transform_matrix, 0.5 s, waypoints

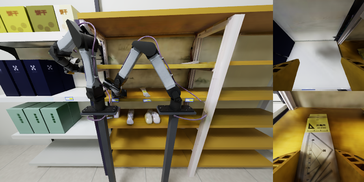R 230 157 12, 83 9 -55, 11 -99 0, 74. L 272 510 209, 83 0 -56, 1 -100 1, 93. Camera -445 -4 264, 95 2 -31, 1 -100 -2
right matrix: 0.544 0.108 0.832 0.230 0.060 -0.994 0.090 0.157 0.837 0.001 -0.547 0.012; gripper: 0.074
left matrix: 0.559 0.010 0.829 0.272 0.015 -1.000 0.002 0.510 0.829 0.011 -0.559 0.209; gripper: 0.093

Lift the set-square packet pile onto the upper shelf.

right matrix: 0.473 0.183 0.862 0.212 0.098 -0.983 0.155 0.147 0.875 0.011 -0.483 0.071; gripper: 0.033
left matrix: 0.558 0.010 0.830 0.272 0.015 -1.000 0.002 0.511 0.829 0.011 -0.558 0.209
